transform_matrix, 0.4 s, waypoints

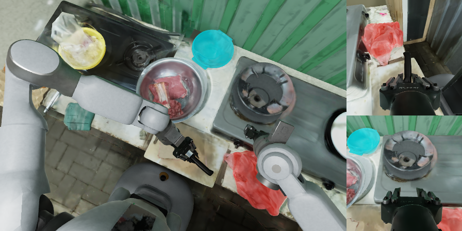R 478 -239 221, 47 1 -88, 0 -100 0, 46. L 287 -95 113, -17 -67 -72, -96 28 -3, 25. Camera 237 -18 988, 20 10 -97, 42 -91 0
right matrix: 0.885 0.005 0.466 0.478 0.002 -1.000 0.005 -0.239 0.466 -0.004 -0.885 0.221; gripper: 0.046
left matrix: -0.226 -0.958 -0.175 0.287 -0.687 0.284 -0.669 -0.095 0.691 -0.031 -0.722 0.113; gripper: 0.025

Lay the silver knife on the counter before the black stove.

left matrix: -0.114 -0.992 -0.060 0.304 -0.714 0.124 -0.689 0.061 0.691 -0.036 -0.722 0.122; gripper: 0.000
